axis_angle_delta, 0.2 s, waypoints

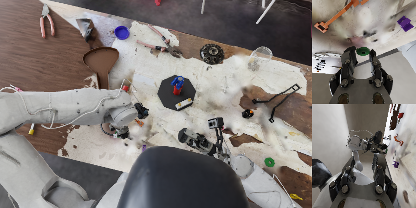R 308 -47 156, 31 91 27, 4 27 -96, 53. L 267 209 62, -18 13 -97, -70 -71 3, 36. Camera 159 27 868, 31 7 -95, 22 -98 0

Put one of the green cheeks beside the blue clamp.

right position: 0.1 0.0 0.1; rotation: -0.28 -0.14 -0.95 0.4; gripper: 5.4
left position: 1.4 -4.4 2.9; rotation: -0.80 -0.35 -0.49 17.8; gripper: 0.0
